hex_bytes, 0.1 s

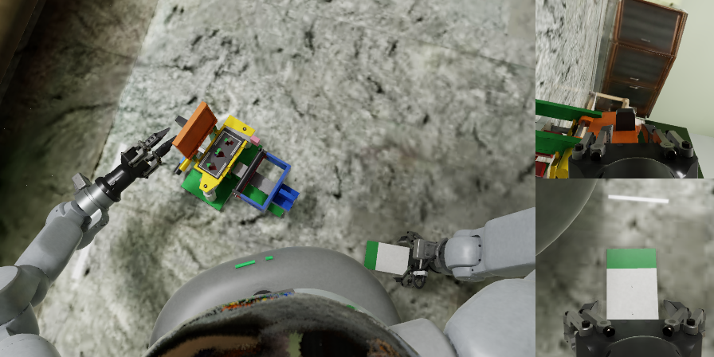R 332 1252 93, -24 97 4, 17 0 98, 91. L -225 1040 358, 73 -7 68, -21 -97 13, 40. Camera 1261, 0 97 24, 100 0 0

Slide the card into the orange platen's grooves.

8028047FF80080080023080080080080080080096A
